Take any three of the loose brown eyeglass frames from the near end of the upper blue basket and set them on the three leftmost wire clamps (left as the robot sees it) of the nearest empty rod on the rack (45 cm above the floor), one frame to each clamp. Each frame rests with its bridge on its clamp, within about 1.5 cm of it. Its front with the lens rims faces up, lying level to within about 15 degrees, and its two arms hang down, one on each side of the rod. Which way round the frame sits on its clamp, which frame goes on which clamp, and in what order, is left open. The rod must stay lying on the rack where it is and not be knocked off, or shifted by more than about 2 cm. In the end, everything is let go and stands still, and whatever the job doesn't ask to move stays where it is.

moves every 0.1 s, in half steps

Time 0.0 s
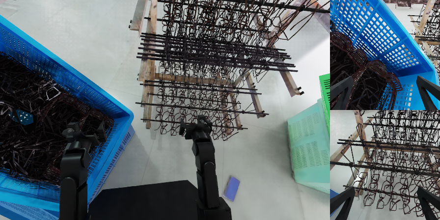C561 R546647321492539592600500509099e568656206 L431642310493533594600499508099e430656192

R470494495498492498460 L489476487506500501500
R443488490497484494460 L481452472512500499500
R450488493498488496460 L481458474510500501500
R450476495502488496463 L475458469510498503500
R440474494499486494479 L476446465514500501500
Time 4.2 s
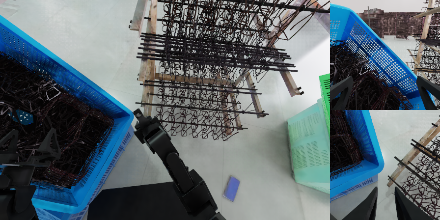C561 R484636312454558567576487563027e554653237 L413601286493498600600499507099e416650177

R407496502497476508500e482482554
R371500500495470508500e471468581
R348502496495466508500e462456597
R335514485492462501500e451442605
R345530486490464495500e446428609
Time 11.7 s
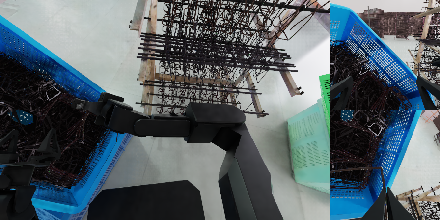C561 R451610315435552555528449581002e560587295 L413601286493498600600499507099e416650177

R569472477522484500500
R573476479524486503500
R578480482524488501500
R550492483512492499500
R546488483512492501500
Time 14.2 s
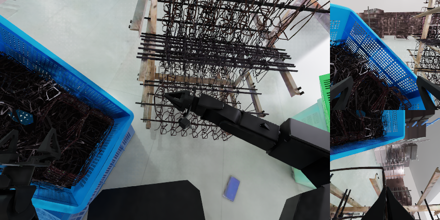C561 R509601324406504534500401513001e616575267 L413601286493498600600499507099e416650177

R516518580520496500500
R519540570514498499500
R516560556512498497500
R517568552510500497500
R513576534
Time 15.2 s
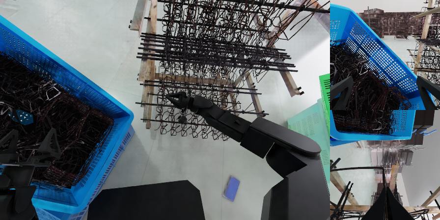C561 R512624337404499530500400499001e605589274 L413601286493498600600499507099e416650177

R505564507
R506560501
R508538505
R507526507
R506526505
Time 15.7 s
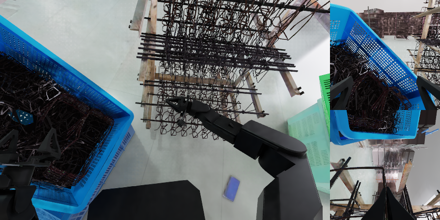C561 R513635338405500530500400499001e601595275 L413601286493498600600499507099e416650177

R504528500
R504526500
R504522502
R504520502
R502520500
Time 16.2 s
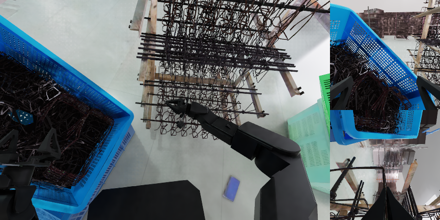C561 R513639338405500530500400500001e599598275 L413601286493498600600499507099e416650177

R504520500
R502514500
R504510500
R502504500
R502504500
R502504500
R502506500
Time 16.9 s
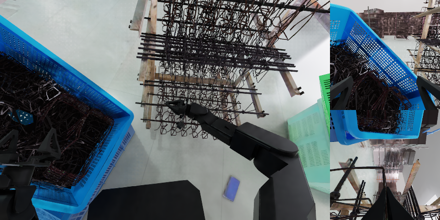C561 R513641338405500530500400500001e599599275 L413601286493498600600499507099e416650177

R502504500
hold
hold
hold
R502506500500498502500
R504512500500496502500
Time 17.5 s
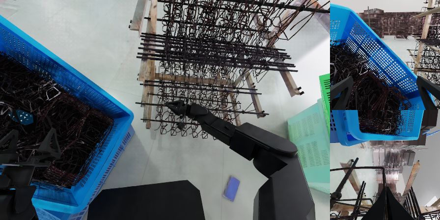C561 R513642337404500528500400499001e598599275 L413601286493498600600499507099e416650177

R505520507498498500500
R507516509498498500500
R507510511
R505508509
R503506506
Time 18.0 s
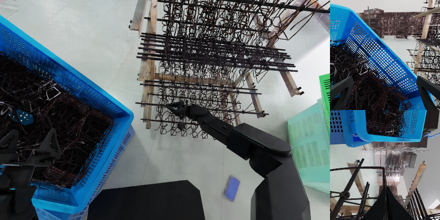C561 R514646337403501526498400500001e596601276 L413601286493498600600499507099e416650177

R502502504
R501498506500502504527
R501496506500502504527
R503498506498502502517
R504496504
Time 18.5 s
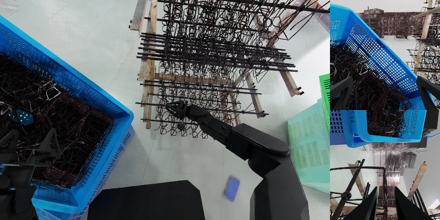C561 R514647337403501526499400500027e596602276 L413601286493498600600499507099e416650177

R504494504
R502496504
R502496502
R515496494
R528496483
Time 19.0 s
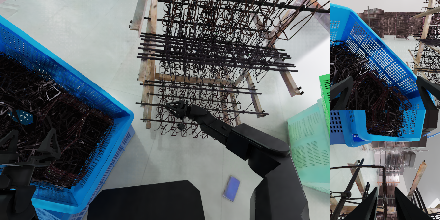C561 R515647338404500526500400500027e598601275 L413601286493498600600499507099e416650177

R530480461490506499500
R518462442482510500500
R496432409476506503500
R479416397471508505500
R462408401473508507500
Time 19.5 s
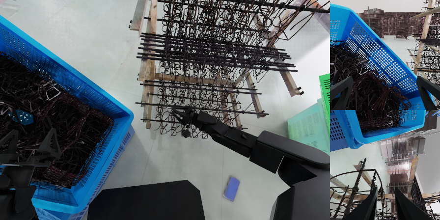C561 R520637325410509542499402521027e612591266 L413601286493498600600499507099e416650177

R451420410471508507500
R431444428469506507500
R422452441469506507500
R417468463473510505500
R406472472477506506500
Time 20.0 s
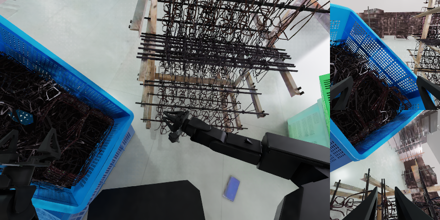C561 R507630315417522551506412548027e613587267 L413601286493498600600499507099e416650177

R422480476483500504500
R429478488485504504500
R432484501479512504500
R424482494485504504500
R420480494483504504500
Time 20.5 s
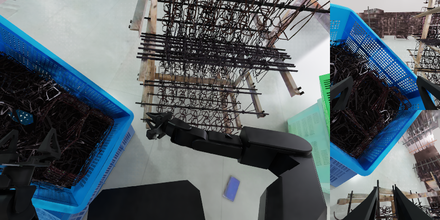C561 R491631314421531553512423563027e601592276 L413601286493498600600499507099e416650177

R426486500479510504500
R430482501485506504500
R428486500483508504500
R434492515480516502500
R436490513484512502500
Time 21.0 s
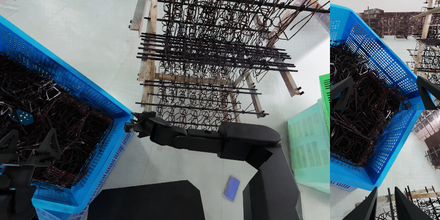C561 R476631314426541554519436574027e587597283 L413601286493498600600499507099e416650177

R429490507484510502500
R432494513480514502500
R434490513484510502500
R432494511484510502500
R436500519480516502500
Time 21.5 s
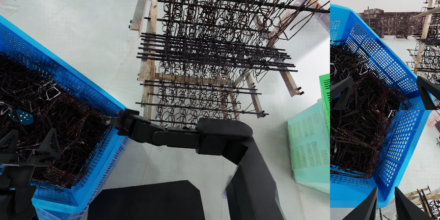C561 R460632314431550552526450583027e570601288 L413601286493498600600499507099e416650177

R438500518482514502500
R438508516482512502500
R441522522478516500500
R445522526482514500500
R449534523482512500500
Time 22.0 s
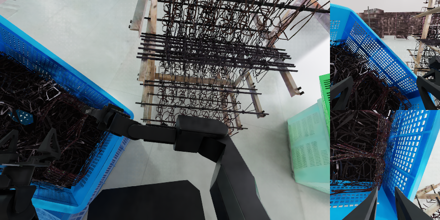C561 R443635317437560549537467587027e550604290 L413601286493498600600499507099e416650177

R459550530480514500500
R458560534480514500500
R460560532482514500500
R467556531486512499500
R475548528488510499500
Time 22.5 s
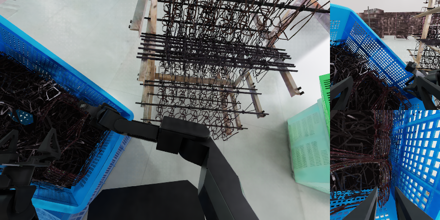C561 R433648323441567546545480587027e537608288 L413601286493498600600499507099e416650177

R482540522490508499500
R488526515492506499500
R489522511
R485516506
R485516504
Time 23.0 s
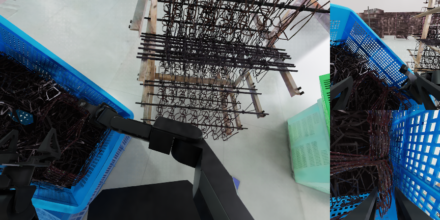C561 R429653327443569545547483586027e531608287 L413601286493498600600499507099e416650177

R486516501
R490516501
R490516501
R488516501
R488514499
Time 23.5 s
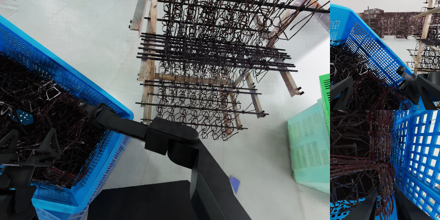C561 R427656328443569545548483586027e528609286 L413601286493498600600499507099e416650177

R492510497
R496508496
R498504496
R498504496
R498504496
R498504496
hold
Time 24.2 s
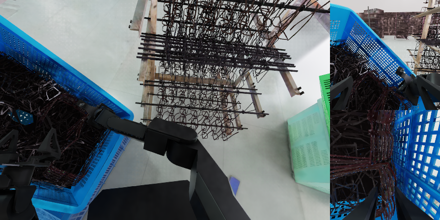C561 R427657327443569545548484586027e527609285 L413601286493498600600499507099e416650177

hold
hold
R494504497
R490508497
R490510495
R494510497
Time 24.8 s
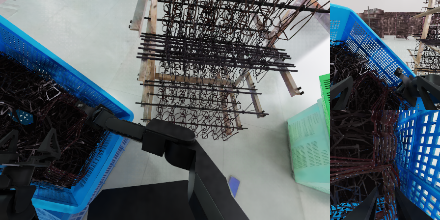C561 R425658327442569544548484586027e526609285 L413601286493498600600499507099e416650177

R500508500500500498495
R502506500502500496495
R502504500502498498490
R500502498502498498490
R502502500502500498490
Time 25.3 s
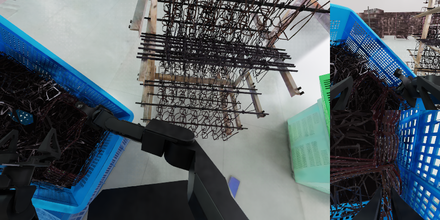C561 R424658326442569544547484587012e525609285 L413601286493498600600499507099e416650177

R502502500500500498493
R502500500500500498495
R502500502502500500495
R500500502500500500495
hold
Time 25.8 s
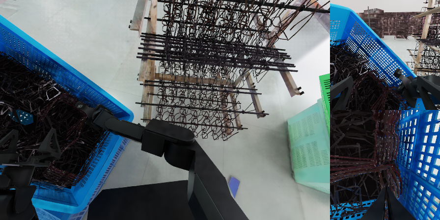C561 R424658326442569544547484587003e525609285 L413601286493498600600499507099e416650177

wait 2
R502500502500500500505
R506488499
R510478497
R517458492
R525442491
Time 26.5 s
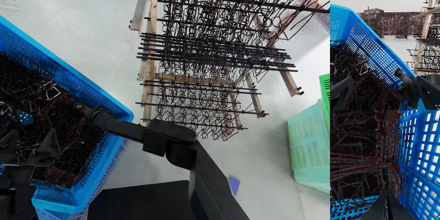C561 R426656324444571544547484587002e528609286 L413601286493498600600499507099e416650177

R527416489508496503500
R526398487514492503500
R524376484521486506500
R522366480525482507500
R527364477527482507500e557436530
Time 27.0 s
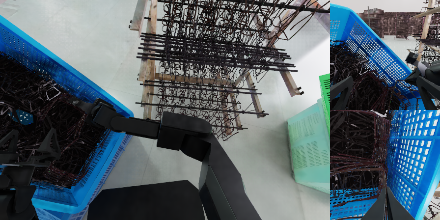C561 R433637322443566548542474587002e538602290 L413601286493498600600499507099e416650177

R533366475528482505500e557434528
R554384467530480501500
R570400463532478503500
R578436466526482503500
R575456472522486502500
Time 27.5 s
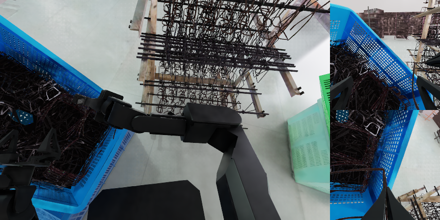C561 R449612319435552556532452582002e558590294 L413601286493498600600499507099e416650177

R568470467518484500500
R543476474512488501500
R546476479512492501500
R555478476516488502500
R575482472518486502500
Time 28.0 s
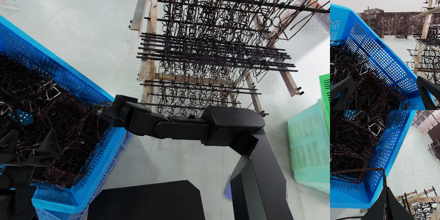C561 R463609315430545555525442578002e573588292 L413601286493498600600499507099e416650177

R558488486512494499500
R549488477510492499500
R550482467516486502500
R579484472518490502500
R560492484510496499500
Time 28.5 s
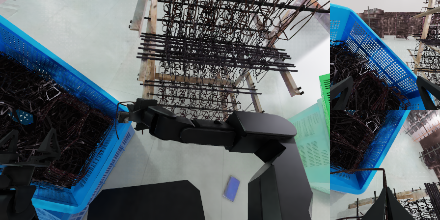C561 R478606313428538558521433571002e591584285 L413601286493498600600499507099e416650177

R549490475510492499500
R548486467514486501500
R579488472514490499500
R558494484508494499500
R549492477510492501500
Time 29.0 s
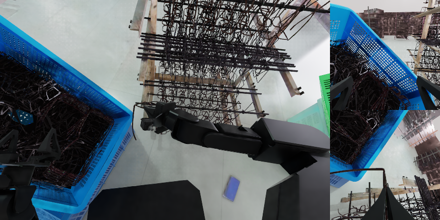C561 R491604310424532556516425565002e606580276 L413601286493498600600499507099e416650177

R550488467514488501500
R579494472514492497500
R554496480508494499500
R547494477508494501500
R550490467514488501500
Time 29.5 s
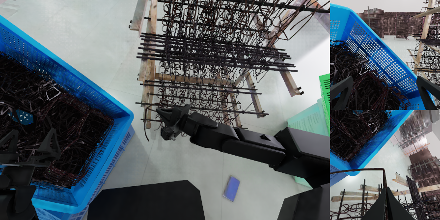C561 R504602307419525553512418556002e617576265 L413601286493498600600499507099e416650177

R579496472514492497500
R556498484506496499500
R545496489510492499500
R550492487518484502500
R578500504518494498500
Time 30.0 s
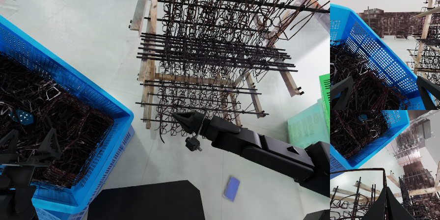C561 R518600303413517547506411545002e627571251 L413601286493498600600499507099e416650177

R577510534523496496500
R561508551526490499500
R544510545516496498500
R534512558516498498500
R520508560522488498500
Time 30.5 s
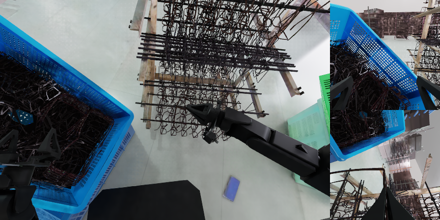C561 R529601312409509540502403526002e629570247 L413601286493498600600499507099e416650177

R519512570518494498500
R513510572520494500500
R512508574524490501500
R512514578520492500500
R513532568516496500500
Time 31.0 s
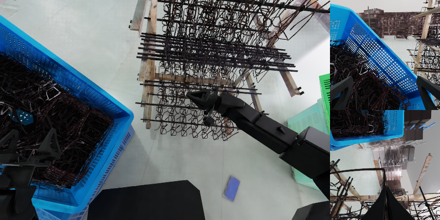C561 R531605328405502532500400508002e623576258 L413601286493498600600499507099e416650177

R514548556516498500500
R513560550512496499500
R511568533
R512572519
R512578503
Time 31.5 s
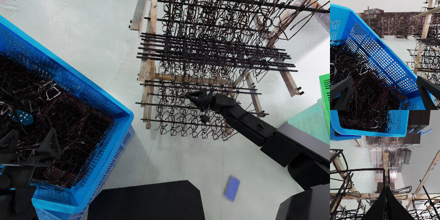C561 R533619336404499529501400500002e616585264 L413601286493498600600499507099e416650177

R506554501
R500552500
R500552500
R502564500
R502558496
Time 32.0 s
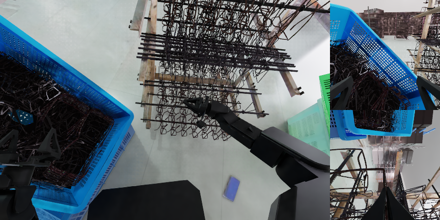C561 R533633336404499530501400500002e612592266 L413601286493498600600499507099e416650177

R504532500
R502524500
R500524498
R498526498
R498522498
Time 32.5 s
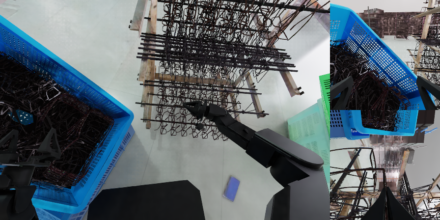C561 R534639336405500530500400501002e610595267 L413601286493498600600499507099e416650177

R500516498
R500518498
R500518498
R498518498
R498510498
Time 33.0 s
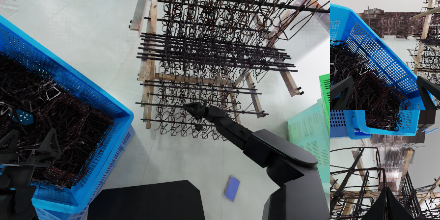C561 R534642336405500530500400500002e608598268 L413601286493498600600499507099e416650177

R498504498
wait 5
R496500498
R496508500500498498500
R494514501500494496500
R496518504500496496500
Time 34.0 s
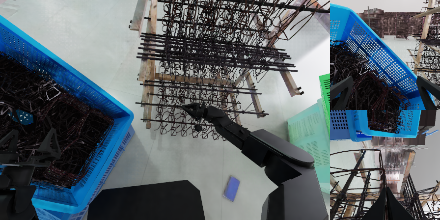C561 R533644336404501527499400501002e607599268 L413601286493498600600499507099e416650177

R501516508
R506510505
R506510503
R502506500500498498526
R500504502500498498526
